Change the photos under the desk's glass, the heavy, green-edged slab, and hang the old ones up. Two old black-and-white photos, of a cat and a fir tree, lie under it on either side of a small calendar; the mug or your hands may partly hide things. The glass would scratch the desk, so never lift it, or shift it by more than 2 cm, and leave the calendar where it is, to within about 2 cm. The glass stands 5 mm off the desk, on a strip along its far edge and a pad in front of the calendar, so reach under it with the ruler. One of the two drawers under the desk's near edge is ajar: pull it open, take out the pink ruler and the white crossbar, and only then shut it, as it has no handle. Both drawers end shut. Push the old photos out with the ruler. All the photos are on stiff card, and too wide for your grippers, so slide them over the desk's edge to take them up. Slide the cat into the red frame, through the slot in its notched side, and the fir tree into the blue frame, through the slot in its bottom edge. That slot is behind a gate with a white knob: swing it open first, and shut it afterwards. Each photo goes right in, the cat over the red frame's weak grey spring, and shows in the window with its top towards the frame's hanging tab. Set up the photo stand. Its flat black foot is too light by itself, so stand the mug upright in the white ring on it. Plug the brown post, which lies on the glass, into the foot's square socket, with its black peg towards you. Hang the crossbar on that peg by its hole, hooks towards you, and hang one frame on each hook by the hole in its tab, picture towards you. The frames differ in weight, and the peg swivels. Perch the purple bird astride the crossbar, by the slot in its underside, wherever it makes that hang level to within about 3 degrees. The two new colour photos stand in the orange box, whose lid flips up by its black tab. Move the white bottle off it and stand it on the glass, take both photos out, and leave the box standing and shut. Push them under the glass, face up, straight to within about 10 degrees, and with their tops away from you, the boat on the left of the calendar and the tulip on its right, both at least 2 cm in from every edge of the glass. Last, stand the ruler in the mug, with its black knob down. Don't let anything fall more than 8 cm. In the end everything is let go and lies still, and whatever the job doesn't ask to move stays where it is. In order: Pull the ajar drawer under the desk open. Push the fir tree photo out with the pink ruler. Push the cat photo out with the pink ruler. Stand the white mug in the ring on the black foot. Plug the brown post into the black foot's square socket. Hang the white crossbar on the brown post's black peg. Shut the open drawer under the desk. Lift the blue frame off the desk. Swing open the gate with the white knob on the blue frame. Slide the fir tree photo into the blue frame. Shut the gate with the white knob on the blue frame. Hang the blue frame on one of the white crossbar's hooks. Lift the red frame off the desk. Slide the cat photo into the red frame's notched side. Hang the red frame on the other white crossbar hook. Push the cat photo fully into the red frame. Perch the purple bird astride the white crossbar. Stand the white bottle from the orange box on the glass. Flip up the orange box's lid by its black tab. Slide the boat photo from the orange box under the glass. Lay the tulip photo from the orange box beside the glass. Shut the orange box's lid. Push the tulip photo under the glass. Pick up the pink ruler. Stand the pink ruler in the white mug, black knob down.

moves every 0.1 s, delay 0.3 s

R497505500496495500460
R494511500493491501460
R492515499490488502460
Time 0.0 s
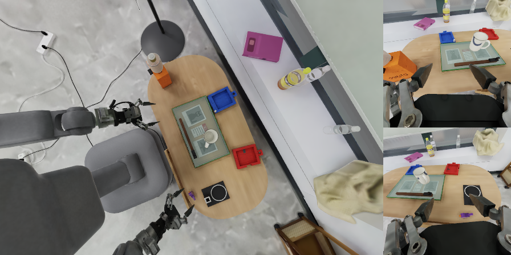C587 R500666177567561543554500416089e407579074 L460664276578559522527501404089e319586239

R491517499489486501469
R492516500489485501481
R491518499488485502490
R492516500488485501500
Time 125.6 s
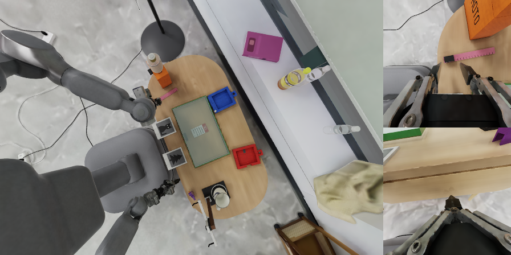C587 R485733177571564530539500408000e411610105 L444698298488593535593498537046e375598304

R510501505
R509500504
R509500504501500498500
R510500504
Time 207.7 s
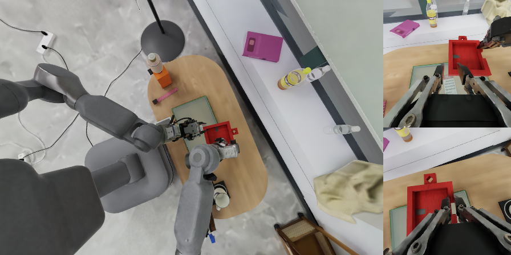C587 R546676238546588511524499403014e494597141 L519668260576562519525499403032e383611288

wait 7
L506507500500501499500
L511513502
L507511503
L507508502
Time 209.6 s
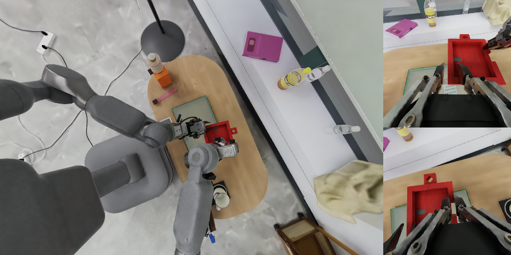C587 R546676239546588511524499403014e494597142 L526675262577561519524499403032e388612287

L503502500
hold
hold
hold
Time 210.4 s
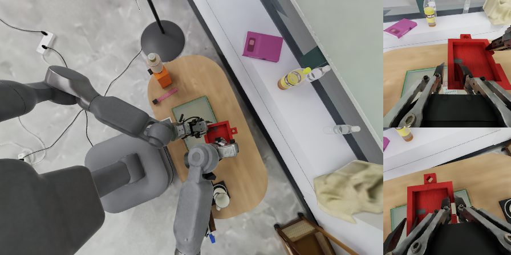C587 R546676239546588511524499403014e494597142 L528676262577561519524499403027e390612286

L500500499500500500487
L500500499500500500487
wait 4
R499500500500501500517
R499500500500501500517
R499500500500500500514
R501501498500500500505
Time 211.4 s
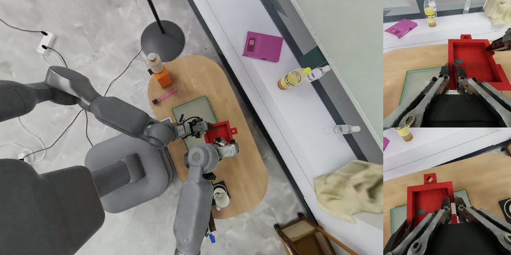C587 R546676239546588511524499403014e494597142 L528676262577561519524500403014e390612286

R501501497
R501501496
R501501497
R494488496
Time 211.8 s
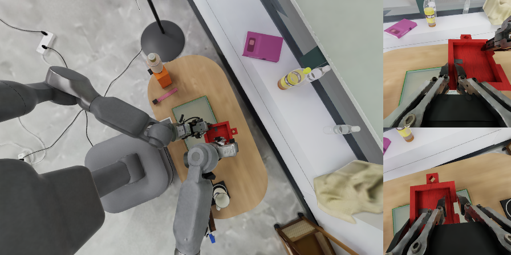C587 R545676239546588511524500403029e494597142 L528676262577561519524500403014e390612286

R487474494
R489476497
R488480491
R483479481
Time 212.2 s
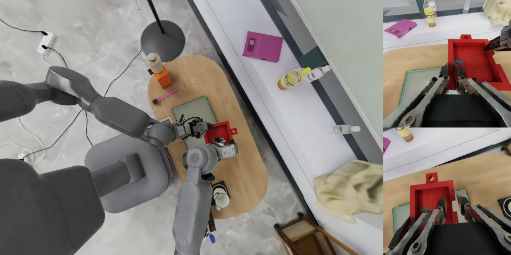C587 R543673238546588511524500403029e494597141 L528676262577561519524500403014e390612286

R481479480
R480489477 L489497501498502501490
R480499471501501501500e498492468 L478493500496504503490
R479504466502501501500e497491463 L474490501495505503490
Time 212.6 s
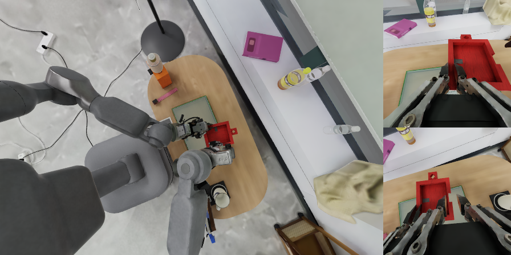C587 R537664234546588511524500403029e494596135 L528676262577561519524500403014e390612287

R488503478 L487490498497503501490
R483508490504500501500 L482490500497503502490
R476512496509501502500 L473488497494505503490
R469517491510501503500 L467486501494506504490
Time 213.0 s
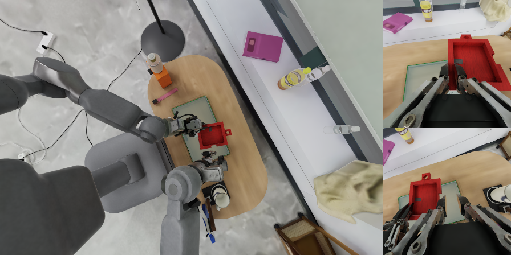C587 R530662224546588513523503403029e493594123 L520675262575565512519495402014e383608292

R480512492505501502500 L481489499497504502490
R478513495506501503500 L482489499497503502490
R474515501512502503500e484500477 L474490497495505503490
R473518496510501503500 L476490501496505503490e486476521
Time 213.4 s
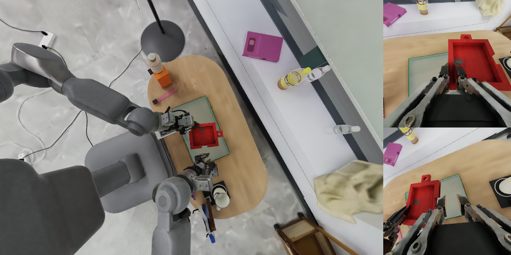C587 R521666223544587523522515404029e488595114 L510672261572569502513489401014e375602299

R471519495509501503500 L490493500e497485514
R469519498512502503500 L500495499
R470519496509501504500 L502497499
R470520495509501504500
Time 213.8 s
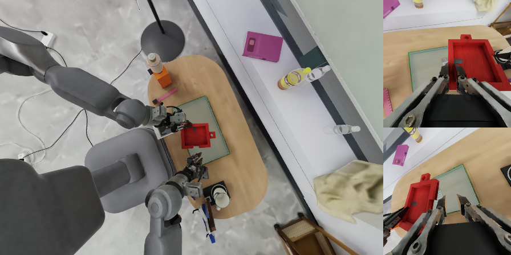C587 R512671224541584536520531407029e482595106 L501669261569572494508484402014e370595305

R470518499512502503500 L501498500
R471521495509502503500 L501499500
R471522495509501504500 Le505495506
R469521497511502504500 Le506495506
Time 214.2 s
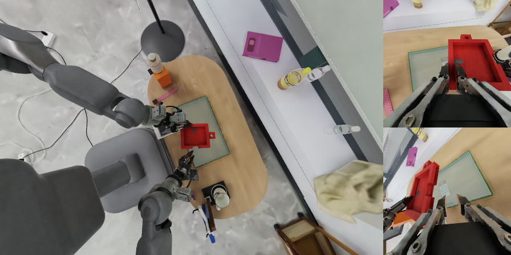C587 R501676226539577551516548414029e475596099 L500668261569572494508484402014e370594306

R472521494508502503500e475505489
R470522495509501503500e474506491
R470521498512502504500
R473522495509502504500
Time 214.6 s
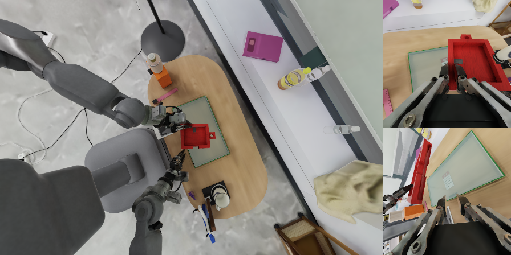C587 R490682227536569562512563423029e467597094 L501668261569572494508484402014e371593308

R472521496509502503500
R469521499512502503500
R471523496509501504500 Le504496505
R471524495508501504500 Le505496505
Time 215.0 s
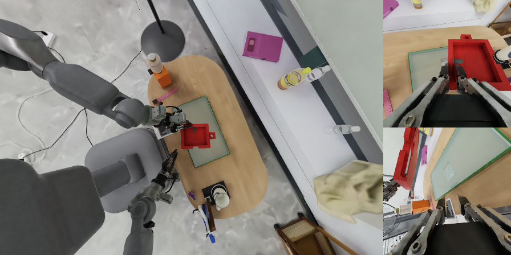C587 R479687228535559573508576435029e458599092 L501668261569572494508484402014e371592308

R470521499511502503500
R472522497509502503500e471513509
R472523497509501503500e470513511
R471522498511502504500
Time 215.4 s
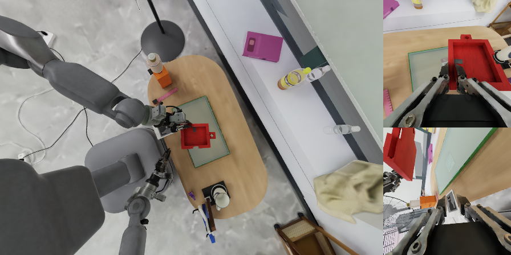C587 R468692229534546582504586450029e449603094 L501668261569572494508484402014e372592309

R473522497509502504500
R474522497508501503500
R477519499508501502500
R478519498507501503500
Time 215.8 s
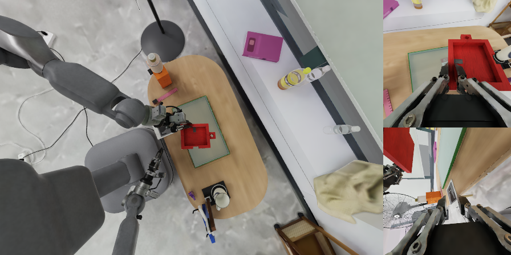C587 R457698229534533588499594466029e438609099 L501668261569572494508484402014e372591309

R482516498506501502500
R491512497 Le504497504
R496510502 Le504496504
R500507507501501501500
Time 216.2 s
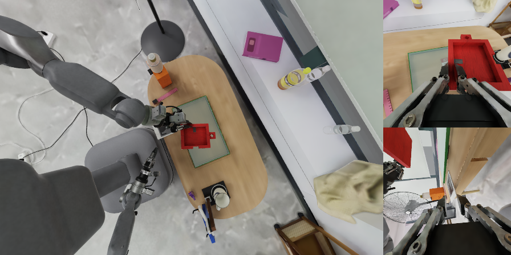C587 R448703230534521591495598479029e430614107 L501668261569572494508484402014e372591309

R501505509
R501506507
R501506506500500500500
R501505506501500501500
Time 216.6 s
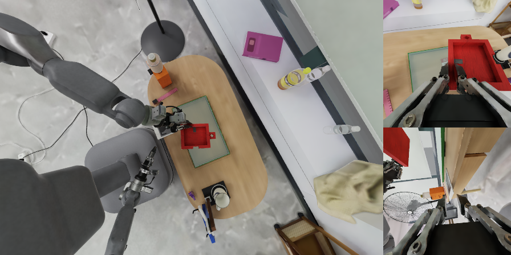C587 R446706231535519592494598482029e428616111 L501668261569572494508484402014e373590310

R501505506
R501504504
R501503502
R501502500
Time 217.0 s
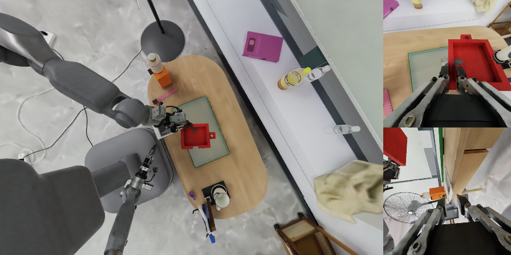C587 R446707234535519592493598483029e427617115 L501668261569572494508484402014e373590310

R501502499
R501502499
R501502499
R501502499
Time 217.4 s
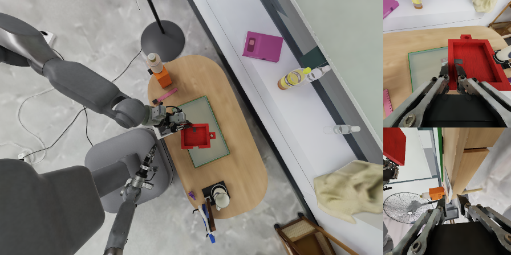C587 R446708235535519592493598483029e427618117 L501668261569572494508484402014e373590310

R501502499
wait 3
R503502508501499500500 L493500513
R507504517 L487500526
R508502519 L483500533
R505501515 L485499527
R503503509 L487499521
R502502507 L491499516
R502501507 L492499513
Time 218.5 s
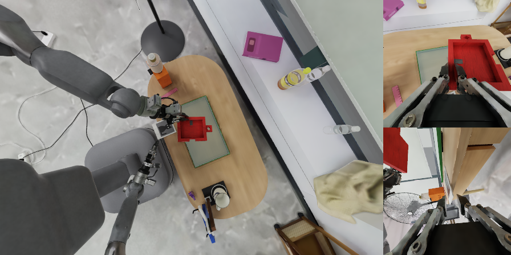C587 R448709240535518592493598484029e428619121 L496668271569572494508484402014e368583314

R502501507 L493500511
R502501507 L494501510e492496500
R501501505 L496500507e493498499
R501501505 L496500507
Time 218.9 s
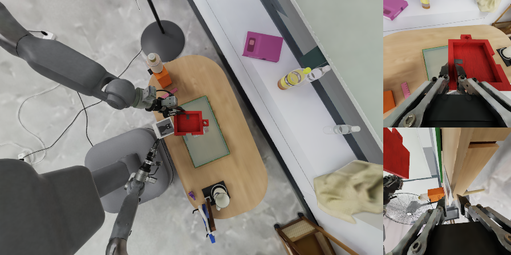C587 R449710243534518592493598484029e429620124 L492668277569572494508484402014e364577317

R501501504e507501503 L496500507
R501500504e507501503 L496501507
R499499505 L496501507
R500500503 L498500504
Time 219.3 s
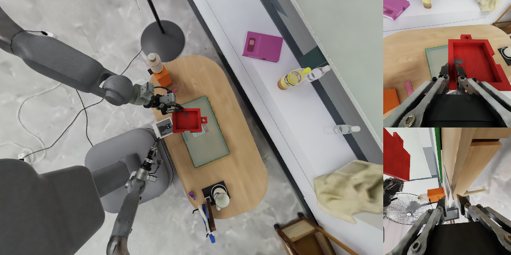C587 R450710245535518592493598483029e429621126 L490668281569572494508484402014e362575317

L499500501
hold
hold
hold
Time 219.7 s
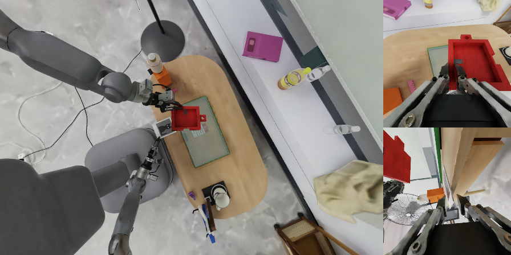C587 R451710246535518592493598483029e431621127 L489668283569572494508484402014e361573318

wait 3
R500499500500499500471
R500500500500499500471
R500500499500500500480
R499502499499500500495
R499503498499500500495
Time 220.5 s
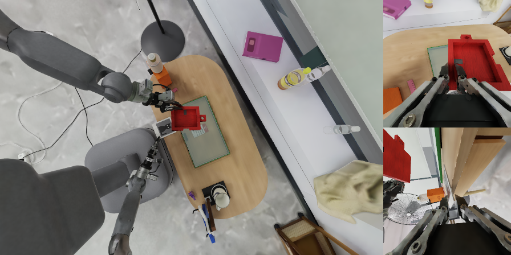C587 R450710246534517592493598484012e431621127 L489668283569572494508484402014e361573318

R499503498
R499503498
R499503498
R496490496
